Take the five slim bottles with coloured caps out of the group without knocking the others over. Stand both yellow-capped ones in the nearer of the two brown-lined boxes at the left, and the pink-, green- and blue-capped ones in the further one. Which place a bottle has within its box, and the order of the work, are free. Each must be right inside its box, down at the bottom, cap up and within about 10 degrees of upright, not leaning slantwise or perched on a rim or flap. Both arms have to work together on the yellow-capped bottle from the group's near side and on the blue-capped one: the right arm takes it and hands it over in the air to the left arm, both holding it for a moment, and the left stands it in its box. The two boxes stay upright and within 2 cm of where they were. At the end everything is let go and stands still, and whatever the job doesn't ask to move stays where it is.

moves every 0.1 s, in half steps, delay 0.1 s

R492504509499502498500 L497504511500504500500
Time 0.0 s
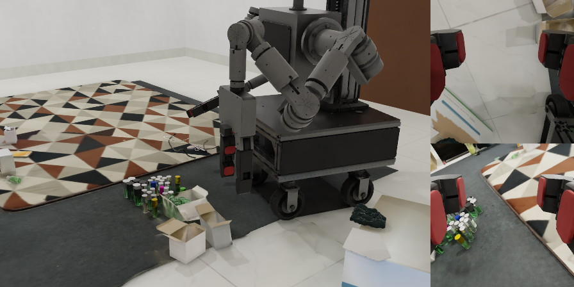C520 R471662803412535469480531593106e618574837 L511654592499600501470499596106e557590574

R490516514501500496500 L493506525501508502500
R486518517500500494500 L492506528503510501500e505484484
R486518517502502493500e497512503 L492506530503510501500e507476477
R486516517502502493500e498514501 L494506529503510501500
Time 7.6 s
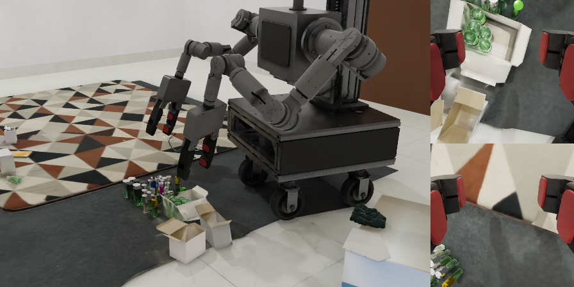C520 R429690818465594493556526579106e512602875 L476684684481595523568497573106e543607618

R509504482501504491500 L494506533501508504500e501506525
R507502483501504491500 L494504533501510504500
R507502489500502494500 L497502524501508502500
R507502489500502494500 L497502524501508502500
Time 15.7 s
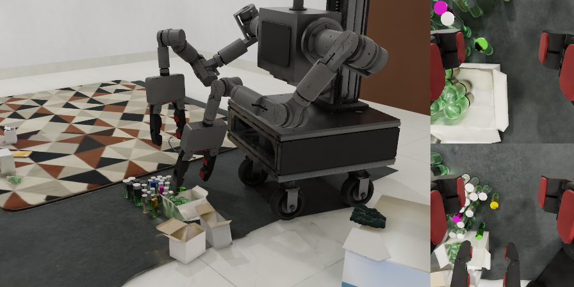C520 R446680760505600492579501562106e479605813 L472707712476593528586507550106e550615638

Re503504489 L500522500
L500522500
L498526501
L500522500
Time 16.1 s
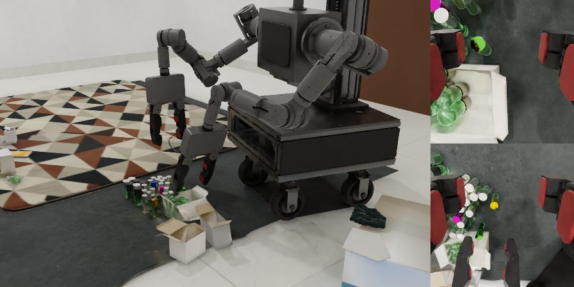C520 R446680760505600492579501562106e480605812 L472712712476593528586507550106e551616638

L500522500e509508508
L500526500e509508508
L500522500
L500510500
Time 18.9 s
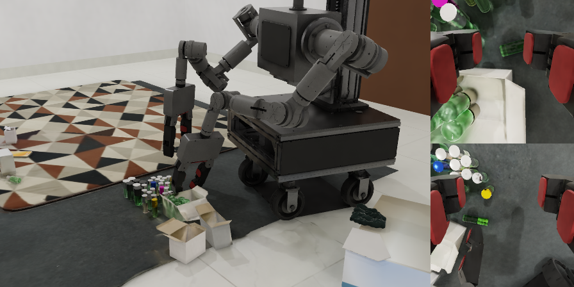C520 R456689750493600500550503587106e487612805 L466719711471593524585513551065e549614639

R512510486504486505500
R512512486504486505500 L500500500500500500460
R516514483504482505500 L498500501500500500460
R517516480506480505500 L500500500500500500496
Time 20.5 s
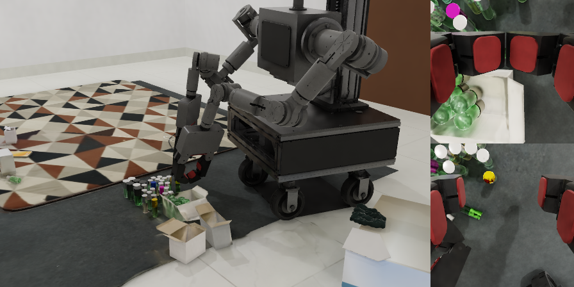C520 R462698744487599502531502595106e492616802 L466710711471592524585513551001e548613638

L499472498
L500470500
L500470500
L500470500
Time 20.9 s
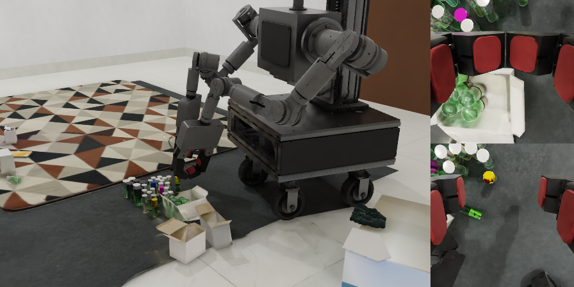C520 R462698744487599502531502595106e492616802 L466705710471593524585513551001e547612638

L500474500
L500482487
L501488477
L502492472
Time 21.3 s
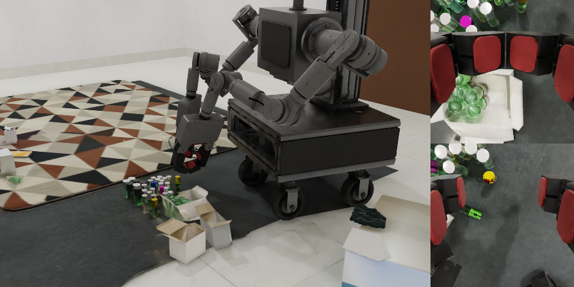C520 R462698744487599502531502595106e492616802 L466699710471592525585513551001e546611637

L501494468e511514488
L500492473e512514490
L499492471
L502494479
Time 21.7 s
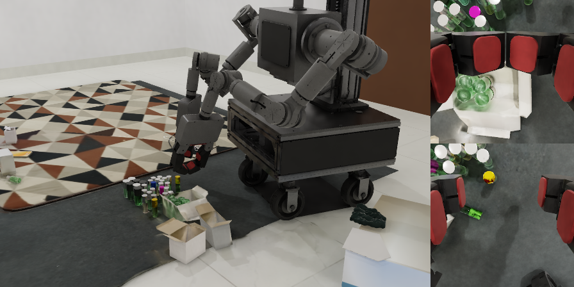C520 R462698744487599502531502595106e492616802 L465698704471592525585513551001e547613634

L501496477
L501496475
L501496470
L501496470
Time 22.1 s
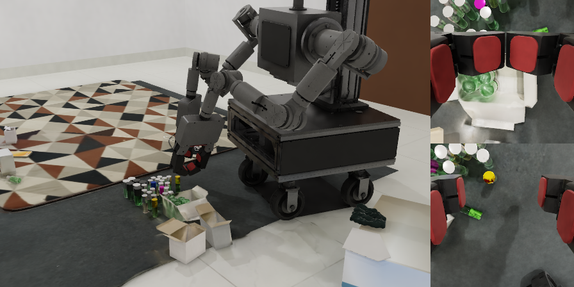C520 R462698744487599502531502595106e492616802 L466697699471592525585513551001e548614630

L501496470
L499496471
L501496475
L501498475
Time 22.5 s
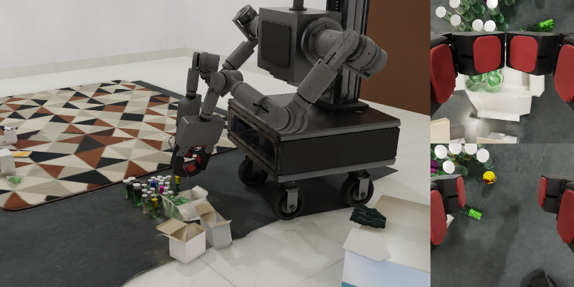C520 R462698744487599502531502595106e492616802 L466696693471592525585513551001e549614626

L502498472
L501498470
L499498471498498501500e510508486
L499498471e511508488
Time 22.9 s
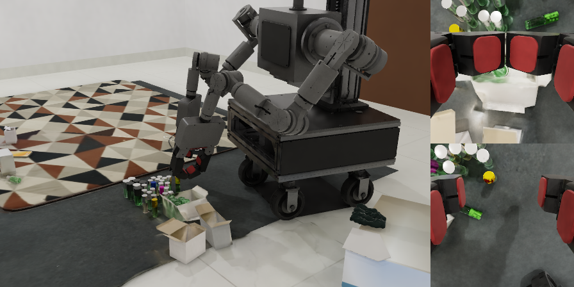C520 R462698744487599502531502595106e492616802 L466695687471592524585513552001e550615622

L499496471
L502498472
L502498472
L501498470
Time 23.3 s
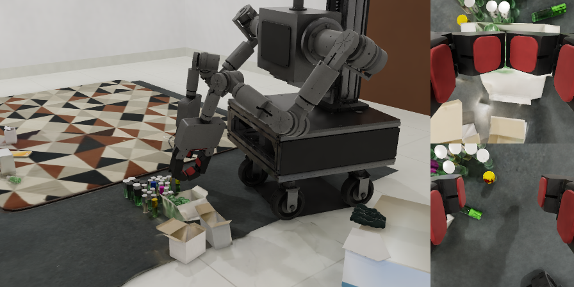C520 R462698744487599502531502595106e492616802 L466695682470593524584514552001e551616619

L501498470
L501498470
L499498471
L499498471
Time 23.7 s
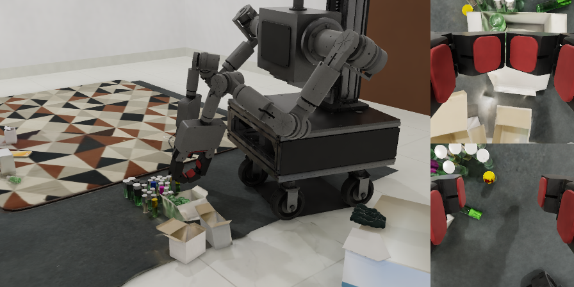C520 R462698744487599502531502595106e492616802 L466694676470593524584514552001e552616615

L501498475
L500498473
L501498470
L501500470
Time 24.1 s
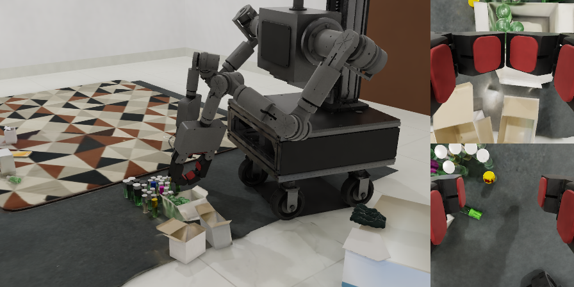C520 R462698744487599502531502595106e492616802 L466694670470593524584514552001e553616611

L501500470
L501498470
L501498470
L501500475
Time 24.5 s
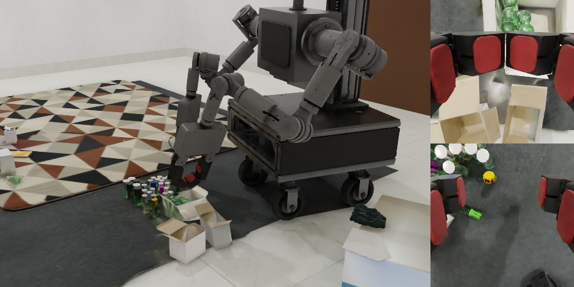C520 R462698744487599502531502595106e492616802 L466694664470593524584514552001e554616608

L501500475e511506488
L500500473501498502500
L499498471
L501502470
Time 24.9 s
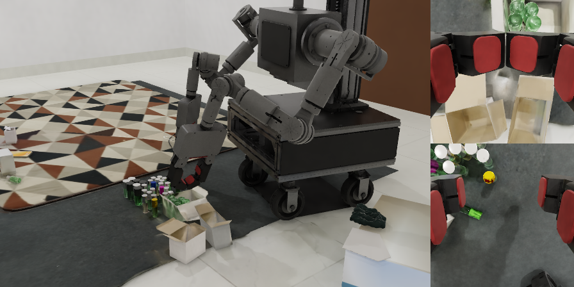C520 R462698744487599502531502595106e492616802 L466693659470592523584514553001e556617605

L501500470
L501500470
L500500473
L500500473
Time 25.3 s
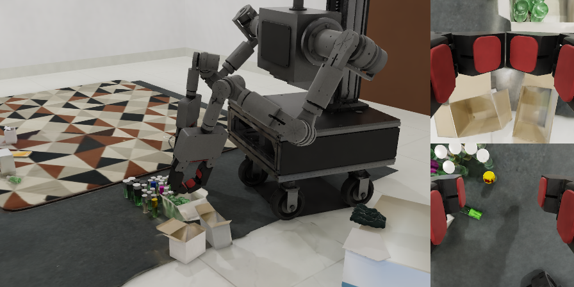C520 R462698744487599502531502595106e492616802 L467694652470592523584514553001e558617601

L500500473
L500502473
L501502470
L501500470
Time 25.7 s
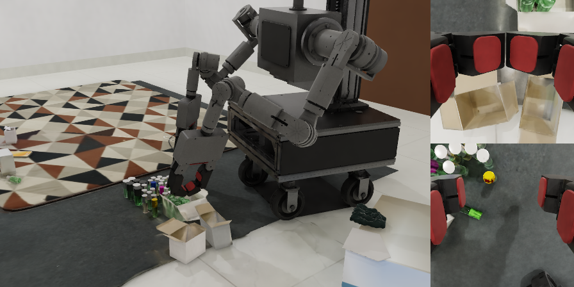C520 R462698744487599502531502595106e492616802 L467694647470592523584514553001e559616598

L501500470
L501500475
L500500473
L500500473
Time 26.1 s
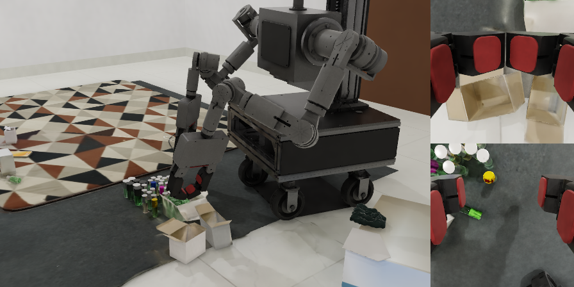C520 R462698744487599502531502595106e492616802 L467694641470592523584514553001e561616595

L499500471
L499500471
L499500471
L500502473
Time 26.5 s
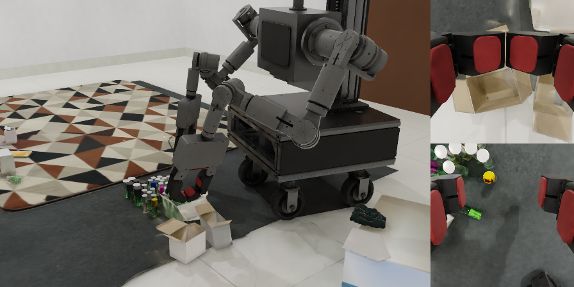C520 R462698744487599502531502595106e492616802 L467694635470592523584514553001e562615592

L501502477
L502500485
L500500485
L499500484
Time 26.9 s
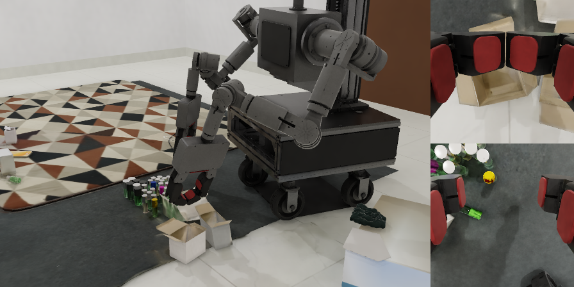C520 R462698744487599502531502595106e492616802 L467695631470592523584514553001e563614590

L501500483
L502500485
L500500487
L500500487
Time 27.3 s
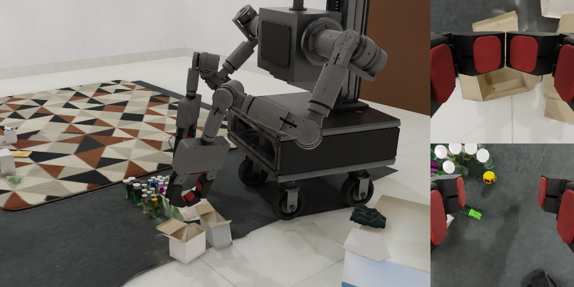C520 R462698744487599502531502595106e492616802 L467695628470592523584514553001e564614588

L500498487
L499500490
L500500492
L500500492
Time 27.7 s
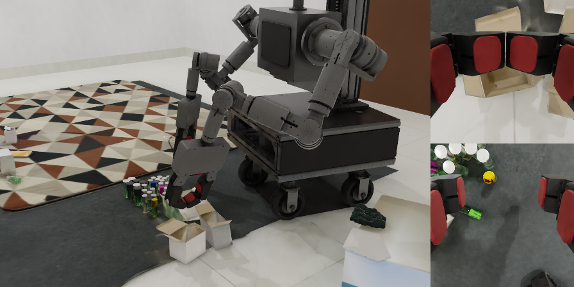C520 R462698744487599502531502595106e492616802 L467695625470592523584514553001e564613587

L500500492
L500500494
L500500494498498501500
L500500494
